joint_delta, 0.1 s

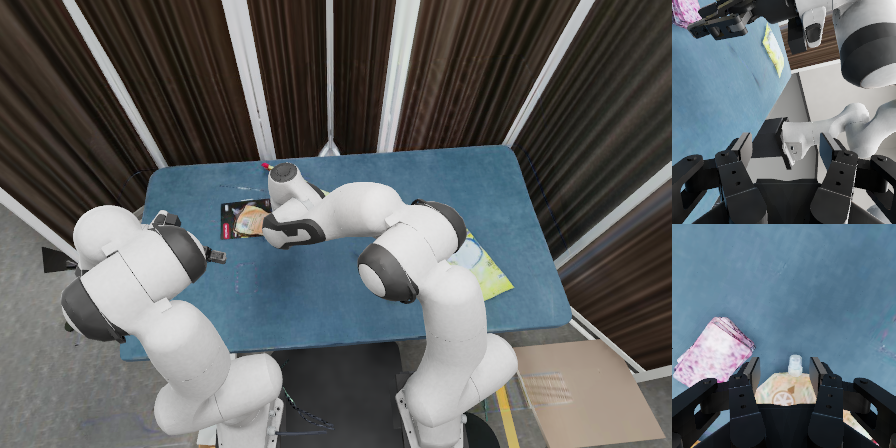R joints 26 29 11 -112 -6 142 146, 498 129 92, 0 4 -100, -48 87 4, 45. L joints 15 15 23 -128 -44 74 37, 356 304 237, -17 -95 -27, -27 -22 94, 60. Camera -112 22 1262, 48 -3 -88, -6 -100 0

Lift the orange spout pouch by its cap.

R535552477569485470556499 L515535502513469466481499
